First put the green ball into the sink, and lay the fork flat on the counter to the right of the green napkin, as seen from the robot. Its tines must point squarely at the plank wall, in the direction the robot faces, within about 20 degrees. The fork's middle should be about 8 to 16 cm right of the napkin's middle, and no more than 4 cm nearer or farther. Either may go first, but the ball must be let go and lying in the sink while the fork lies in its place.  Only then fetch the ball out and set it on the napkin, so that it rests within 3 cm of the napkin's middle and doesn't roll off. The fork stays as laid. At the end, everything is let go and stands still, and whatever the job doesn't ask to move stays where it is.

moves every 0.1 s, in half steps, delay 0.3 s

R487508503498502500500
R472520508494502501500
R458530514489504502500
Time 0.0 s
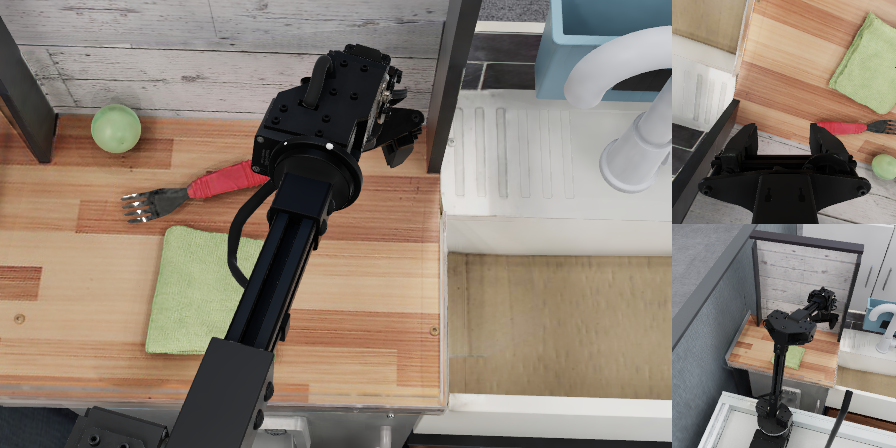C571 R502664316500599514404505471049

R450536516485502501500
R460530514490498500500
R467524509490500500500
R471520510492502500500
R472522508492500500500
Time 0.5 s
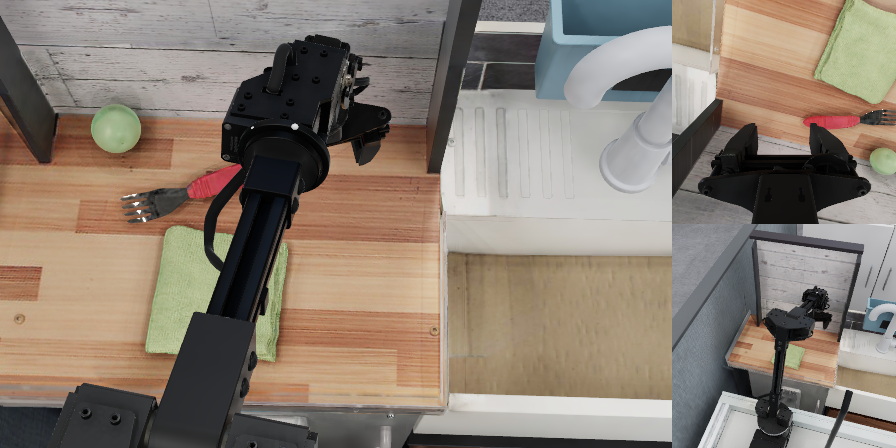C571 R495668318500600510403502477049

R476520505492498500500
R483514503494498501500
R483514503494498501500
R483512505494498499500
R481514504494500499500
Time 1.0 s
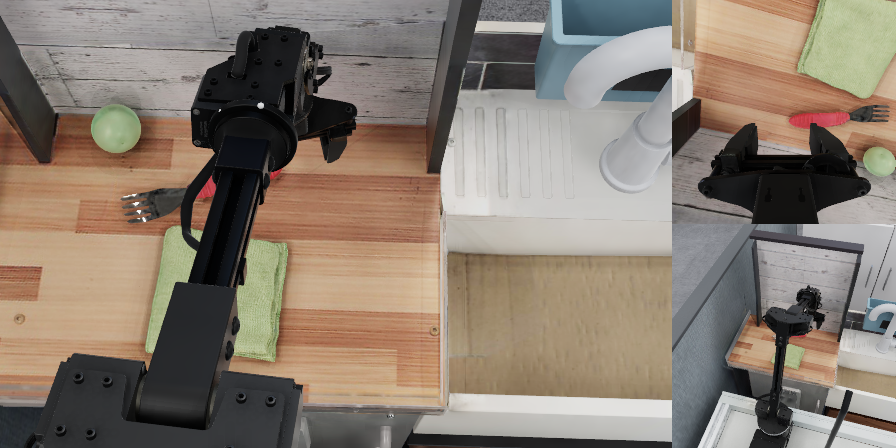C571 R490671320499600506402501480049

R483516503494498501500
R485512501494498501500
R490510500
R492508500
R494506499
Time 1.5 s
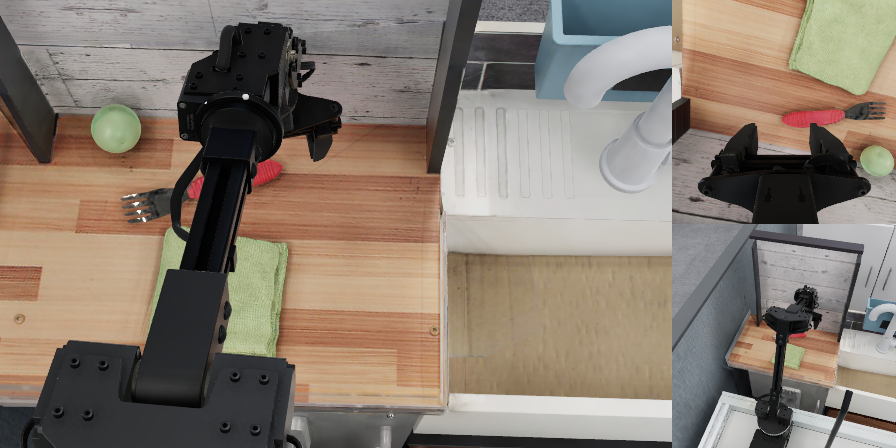C571 R488673321499600504402500481049

R494506499
R494506499
R494506499
R496506499
hold
hold
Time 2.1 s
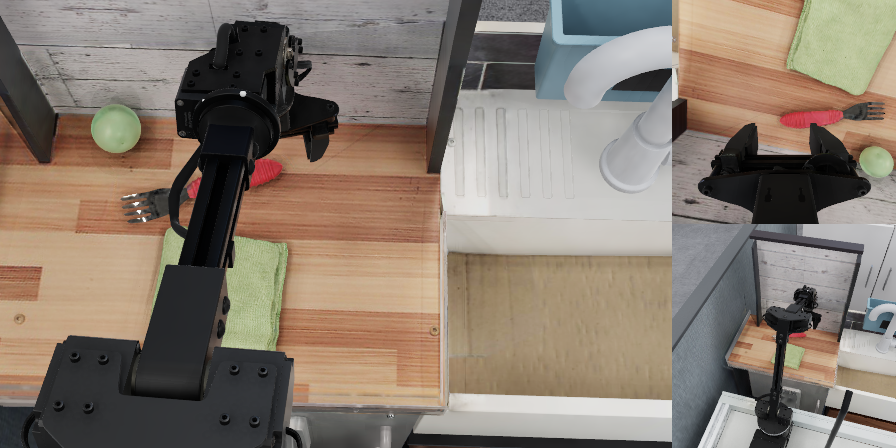C571 R487674322499600503402499481049

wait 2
R496502499500484500500
R494504501500468500500
R491506502500462500500
R492508500500462500500
R491506502500462500500
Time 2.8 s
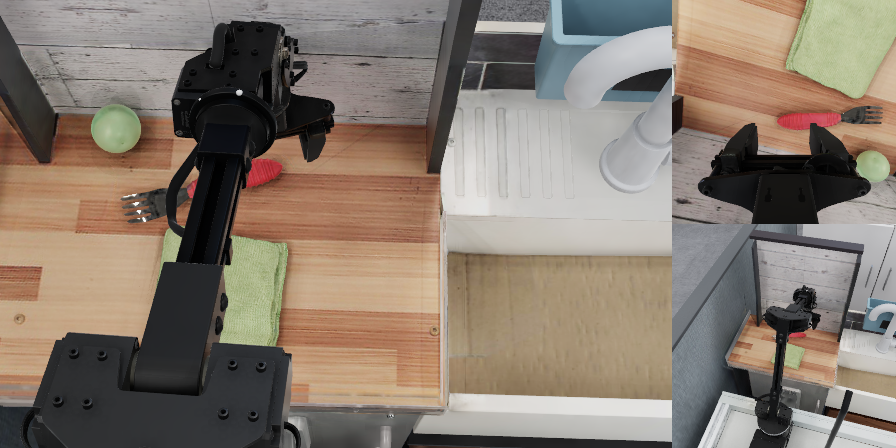C571 R486674322499600502404500470049

R491506502500462500500
R491508502502462502500
R493506503502462502500
R493506503500464500500
R489508502500464500500
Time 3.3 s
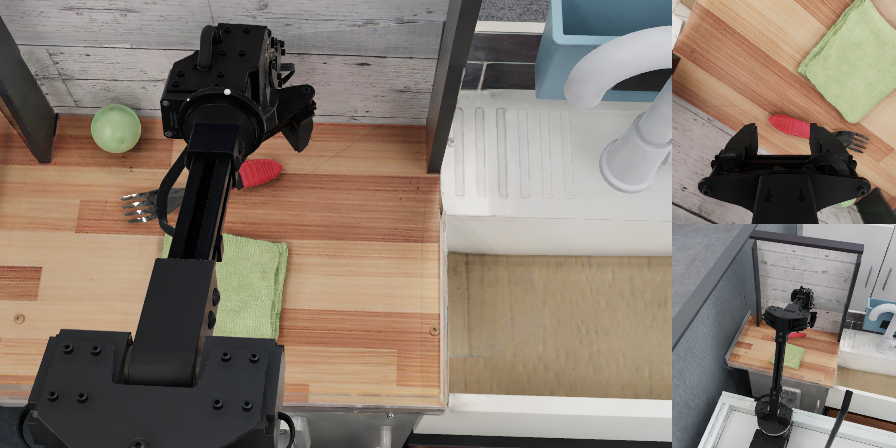C571 R485675322500600500419500441049

R489506504502462502500
R489506504502462502500
R491506504502464502500
R491506504502464502500
R489506504502464502500
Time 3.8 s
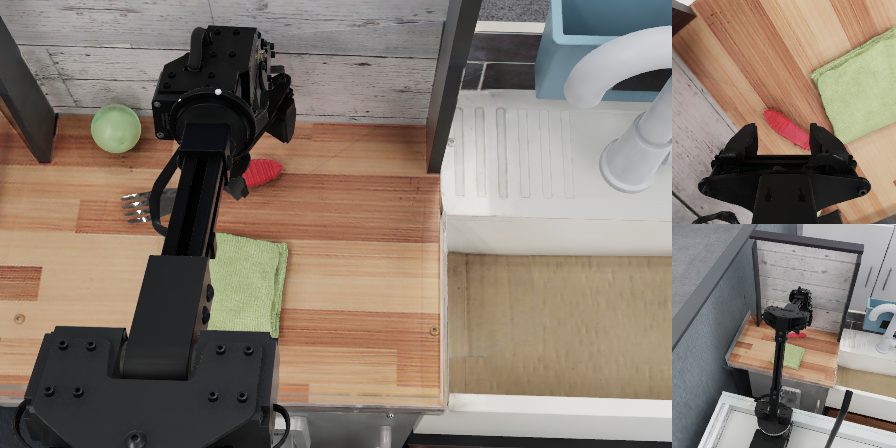C571 R483677322501600499445500417049

R489506504502464502500
R489506506504464503500
R489506506504462503500
R491506504502464502500
R491506504502464502500
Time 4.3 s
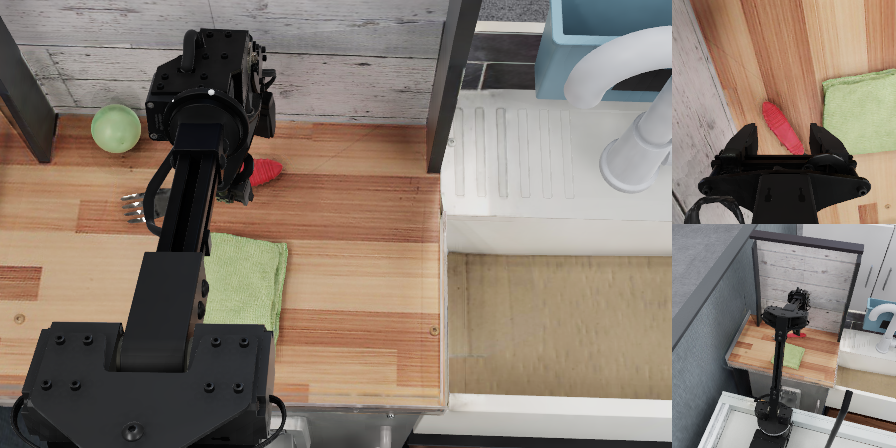C571 R482678322501600499480499402049

R489506504502464502500
R489504506502464502500
R489506506502462502500
R489506504502462502500
R491504502502480502500
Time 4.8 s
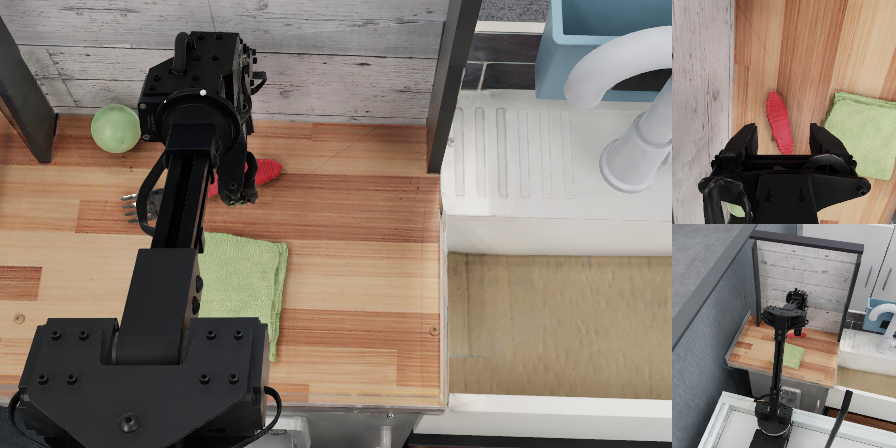C571 R480680322501600499512499401049

R493502503
R497500504
hold
hold
hold
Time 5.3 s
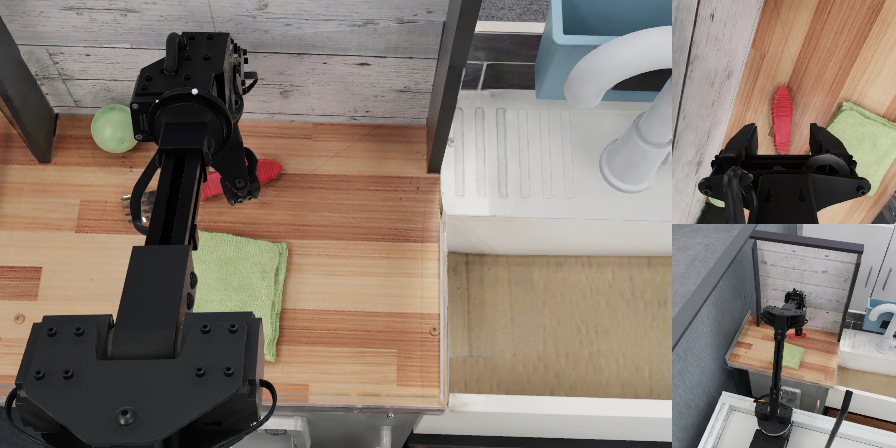C571 R479680323501600499531499405049

hold
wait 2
R498504500
R496510497502502500500
R495514495
R493514492
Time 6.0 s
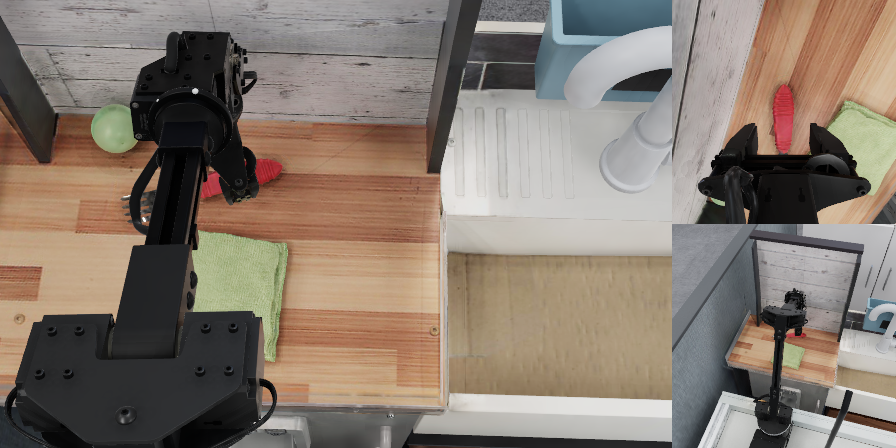C571 R478680323500600500531500405049

R492518488496504499500
R494518489
R495516493
R496518491498504500500
R496516491
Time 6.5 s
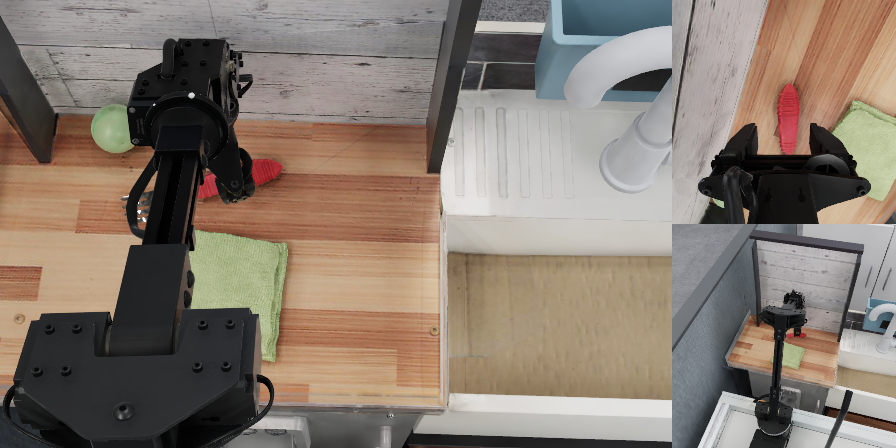C571 R477682324500600502531502405049

R496518491
R498518491
R500518492
R500518492
R499518494
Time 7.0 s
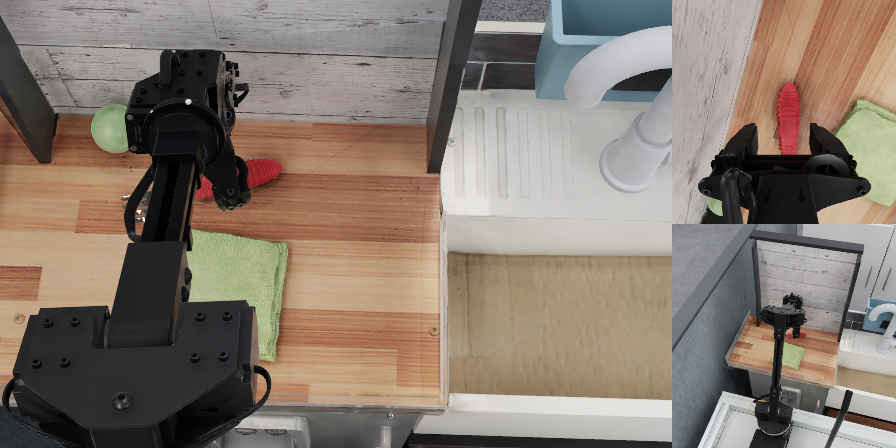C571 R477685323500600503530503405049

R499516494
R500516492
R499514494
R497516493
R497514493
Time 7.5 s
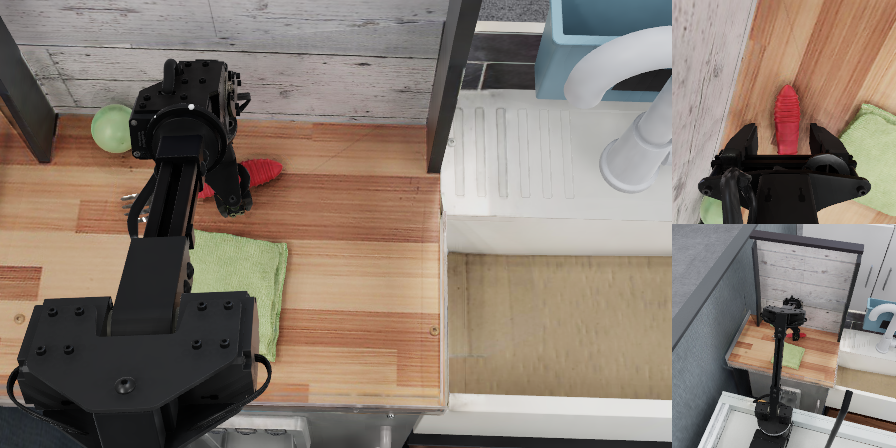C571 R477689323500600503530502404049

R500514492
R500514492
R500500500500500500500
hold
hold
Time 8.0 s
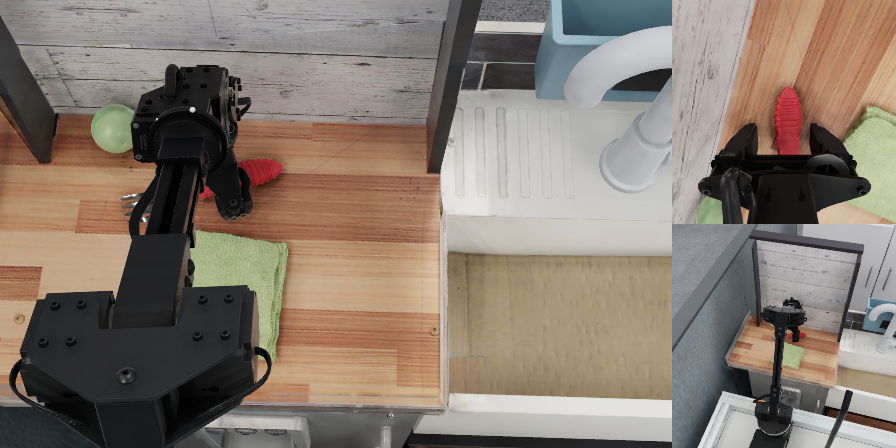C571 R477690323500600503530502404049

R500504498
R501504496498502500460
R500502498500500500460
R500502498500500500475
R500502498500500500487
R498502500500500500487
R500502498500500500487
hold
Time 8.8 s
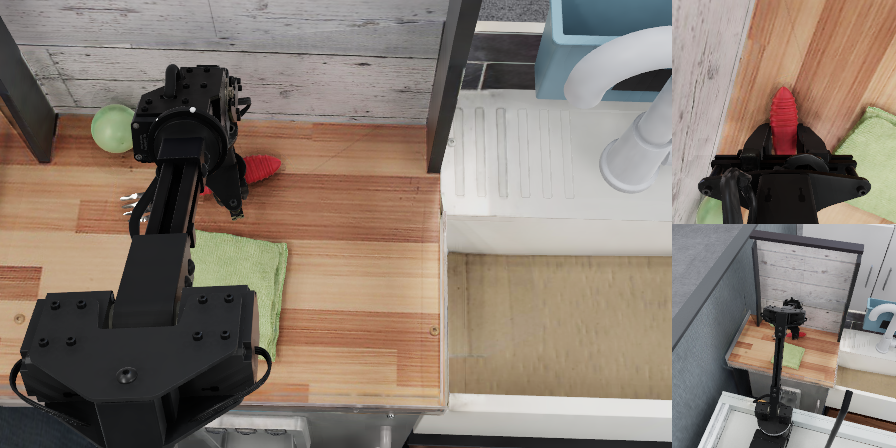C571 R477691323500600503529502404023

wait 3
R498478498
R500456498
R508444489
R516438483
R520446482500516500490
R520460482500532500490
R523470478500538500490
R527472477500540500490
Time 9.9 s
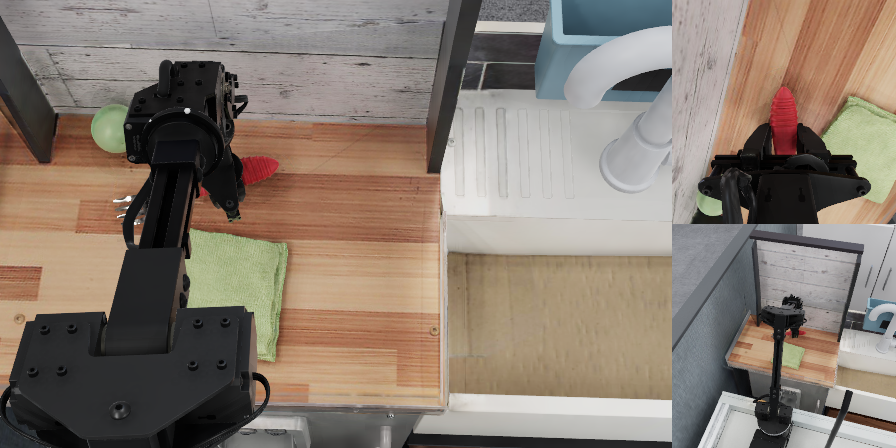C571 R477683320500600501528501404023

R528476475500540500490
R525478477500538498490
R525480477500538498490
R527482477502538498490
R527484477502540500490
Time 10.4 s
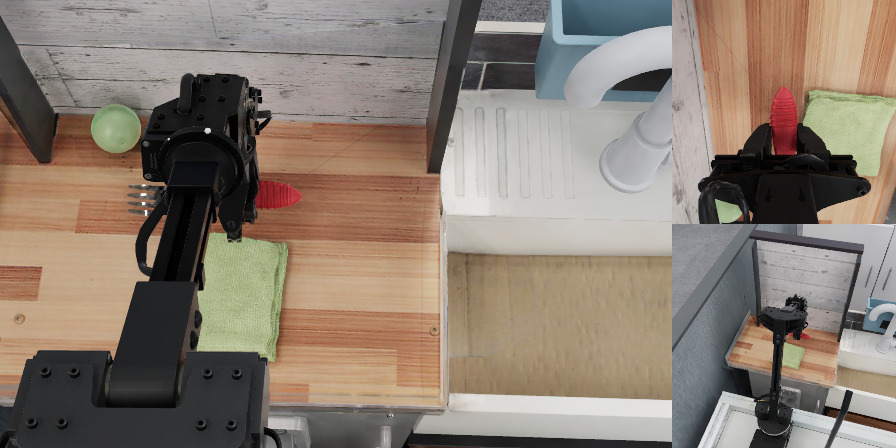C571 R481680314500600499495499400023

R529486478502540500490
R527486477502538498490
R527486477502538498490
R527488477502538498490
R527490477502540498490
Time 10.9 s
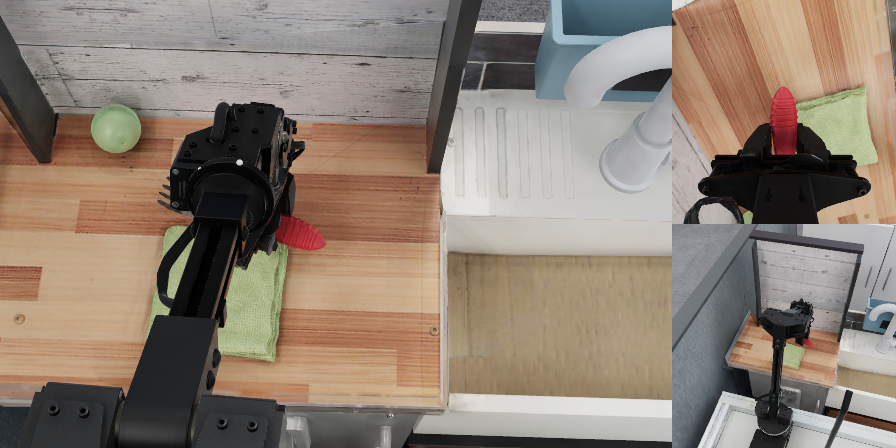C571 R487679307500600498457498410023

R527492477502540498490
R527492477502538498490
R527494477502540498490
R529494478500540498490
R527498477500538498490
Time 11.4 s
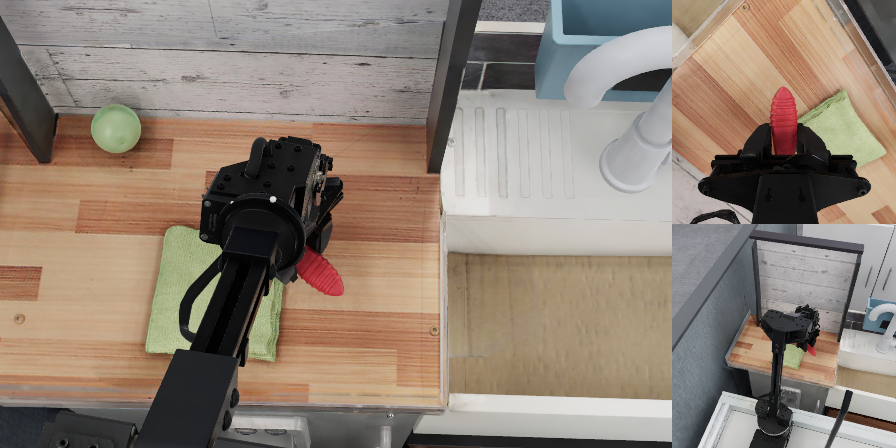C571 R492679302499600498431498428023

R527500477502538498490
R525504477502538498490
R525506481502538498490
R522510482500538498490
R522514484500538498490
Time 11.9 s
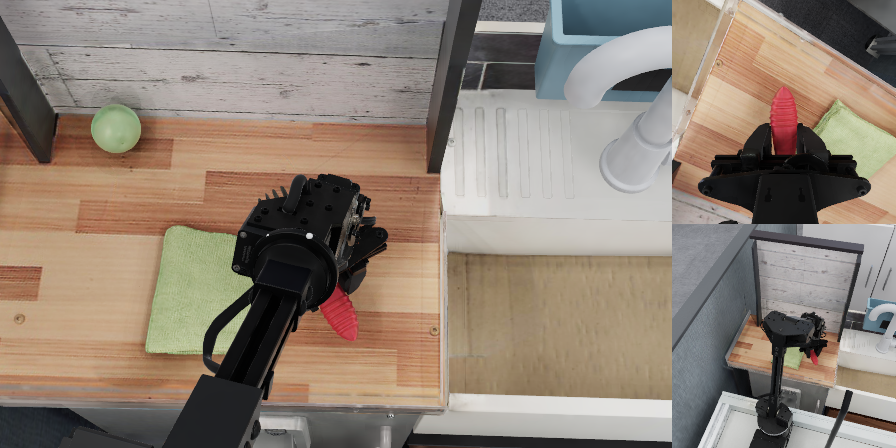C571 R498681296498600498410498457023

R517520487500536500490
R512518490500530500490
R508514493498524500490
R505508495498512500490
R505508497498506498490
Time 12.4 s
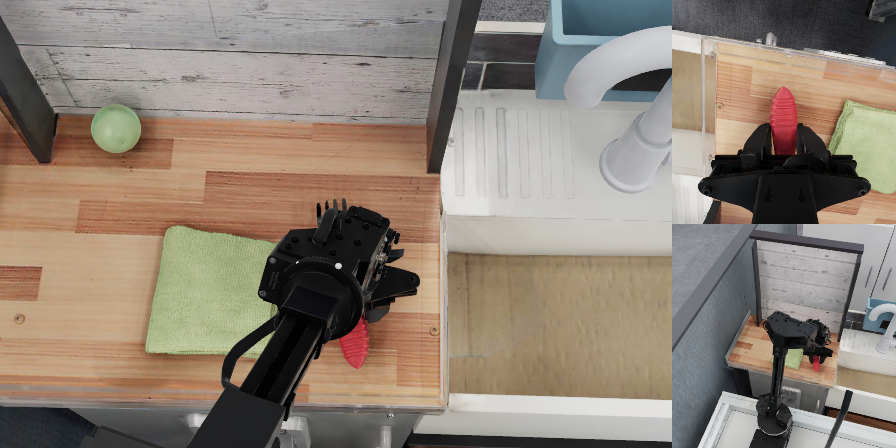C571 R502685293499600502401499489023

R504510499500508498490
R505512497498508500490
R504512499498508500490
R504510499500508500490
R504504499500504500517
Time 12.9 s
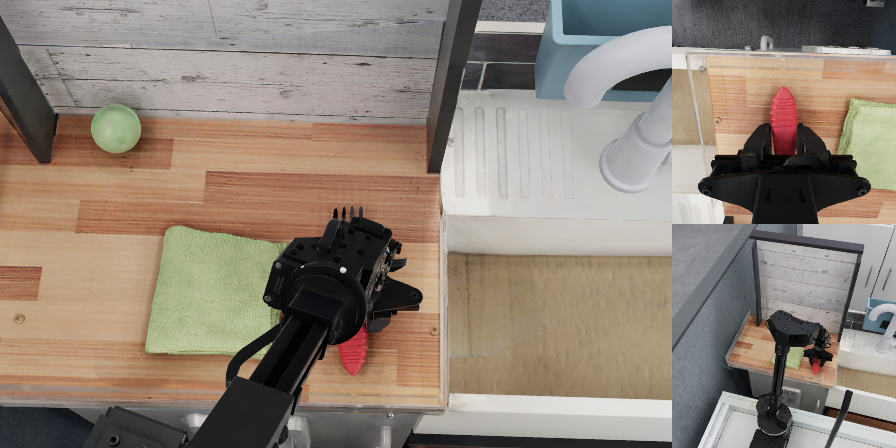C571 R502688292500600502400500501023

R504500499498502500517
R504498499498502500512
hold
R504498501
R504498501
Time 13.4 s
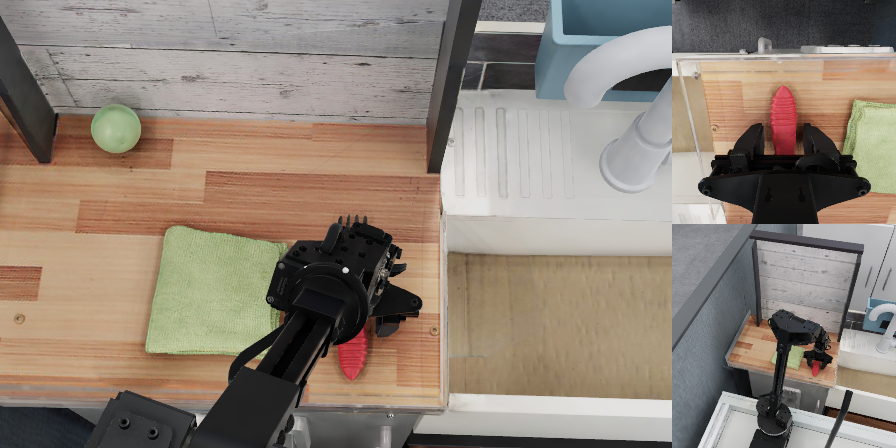C571 R502690292500600502400499504037

hold
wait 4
R500480500502500500500
R500460500
R492430507515500499511
R485408513527498498511
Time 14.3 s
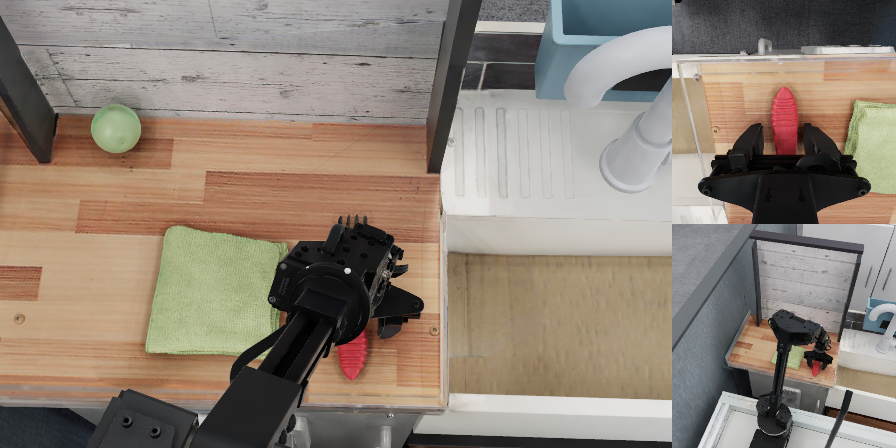C571 R502690292499600501400499505038

R463426521527498496506
R440458524523498499500
R434476521518496500500
R444486521519496498500
R451496518516496499500
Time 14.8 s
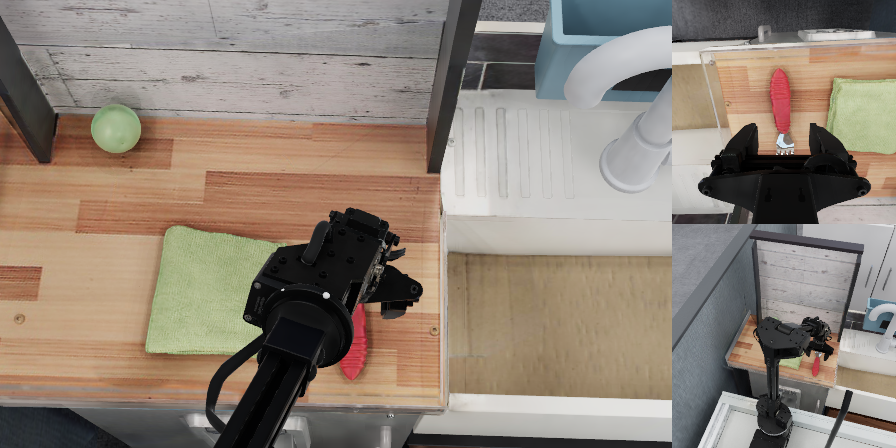C571 R500676293501599512400500507048

R458500514512496501500
R467498511511496498500
R476498507509496498500
R480498506508496500500
R482498506508498500500
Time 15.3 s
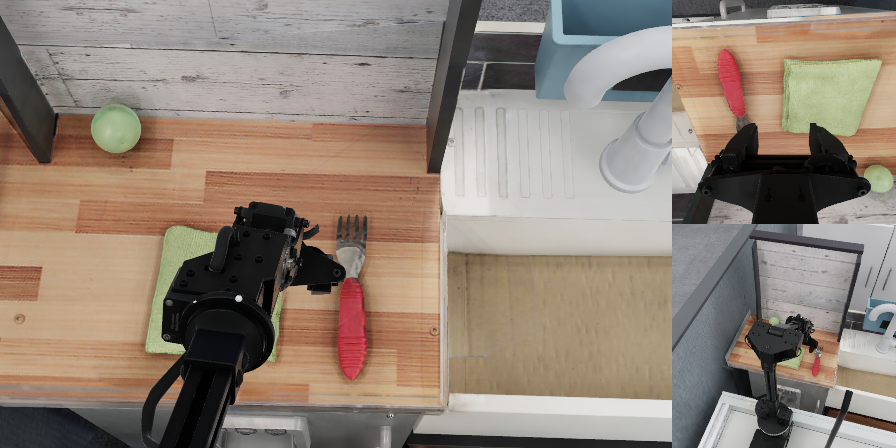C571 R487675298501597524400499507048

R482498506506498499500
R482498506506496499500
R480498506508496500500
R483500505506498499500
R487500501
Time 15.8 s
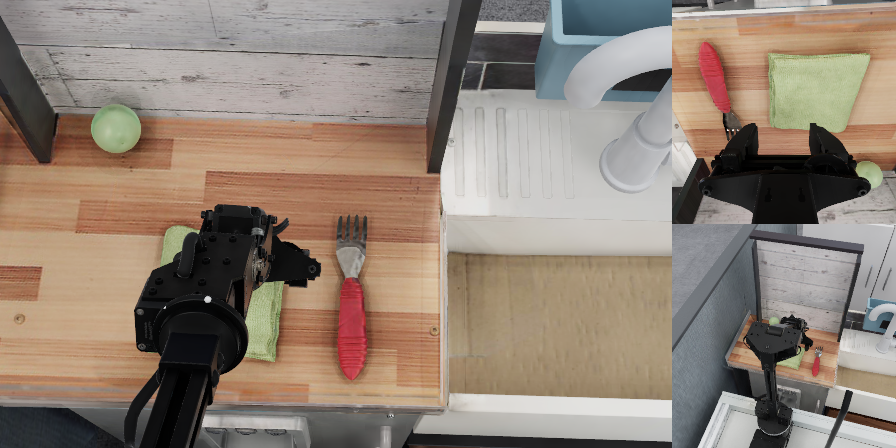C571 R483675300501596528400499507048

R493498503
hold
R496498501
R496498501
R496498501
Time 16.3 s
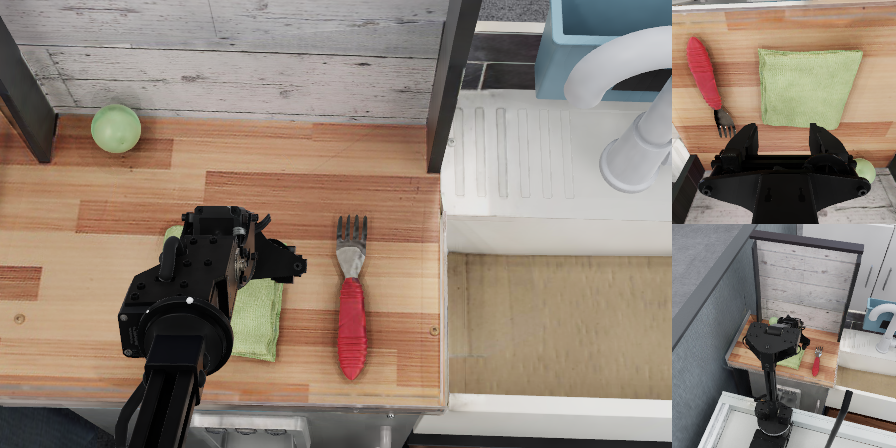C571 R482675300501596529400499506048

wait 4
R487500516
R473500529502500502500
R456500544
R452502555502500502500
R453504549
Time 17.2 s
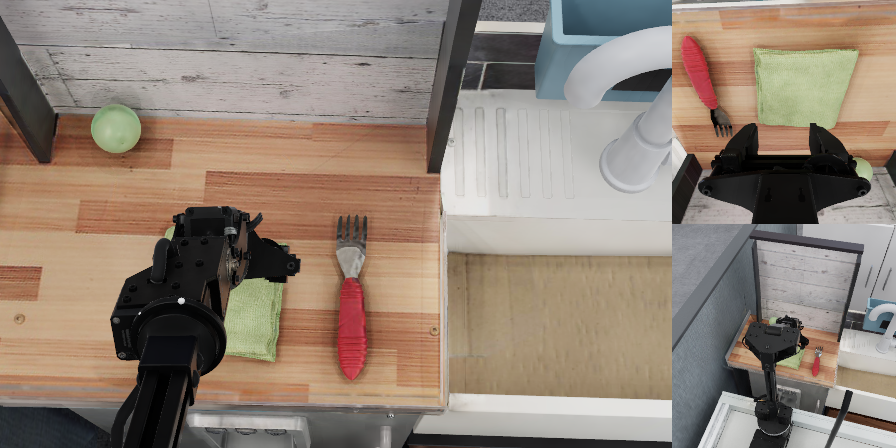C571 R480675301501595531400499506048

R456506546500498502500
R452508551
R452510551
R469508530
R474508527500500502500
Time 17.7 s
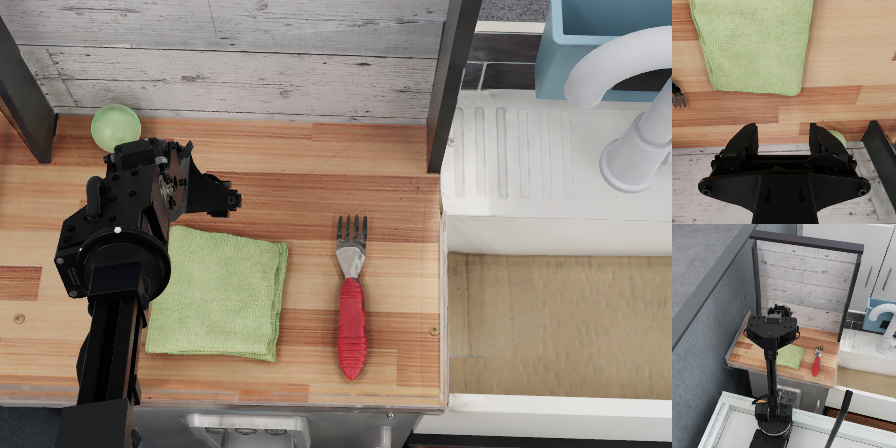C571 R467674316498594535400496506048

R475506530
R473508529
R477508524
R484506517
R487506512
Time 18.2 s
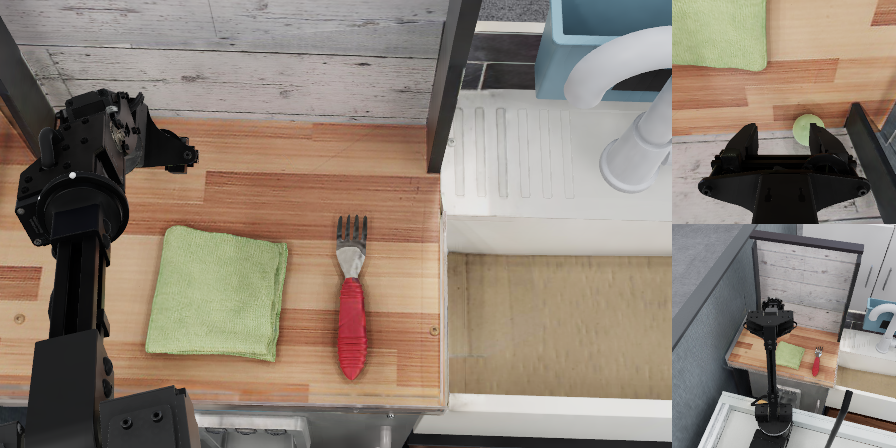C571 R460675323497593536400495506048

R489506512500500500500
R489506512
R489506512
R489506512
R489506512
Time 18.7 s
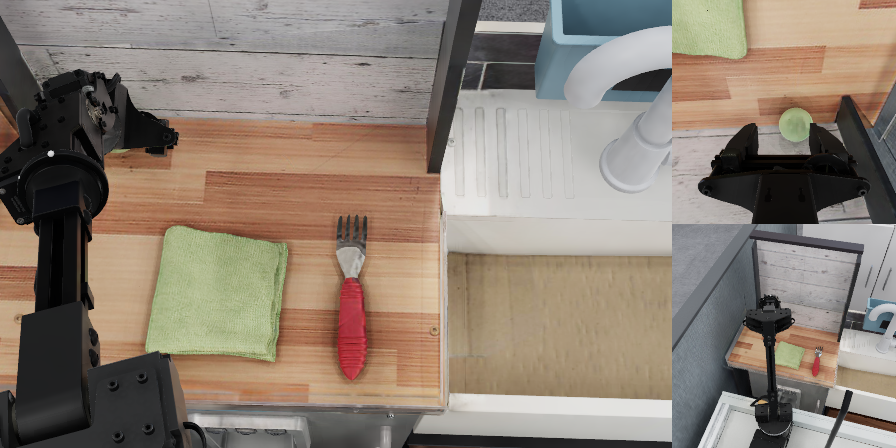C571 R457676327497593536400494506048

R494504509
R497504504
hold
hold
hold
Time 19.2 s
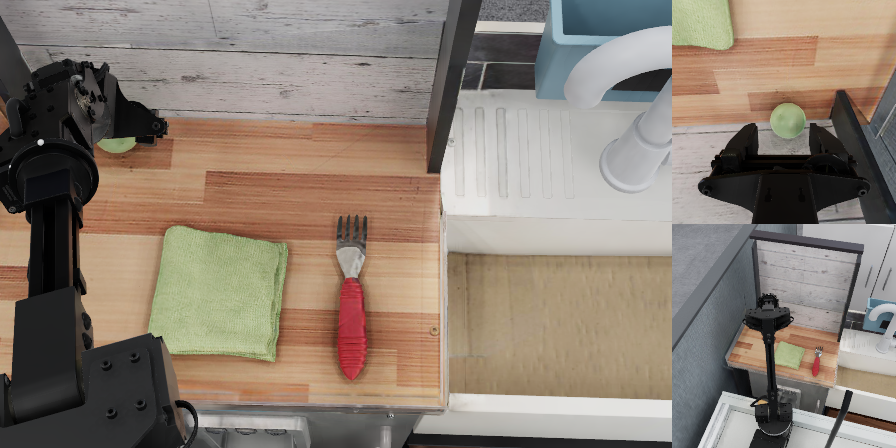C571 R455677329496593536400494505048

R499508504
R497514505
R497510505
R497510505
R496510507
R497510505
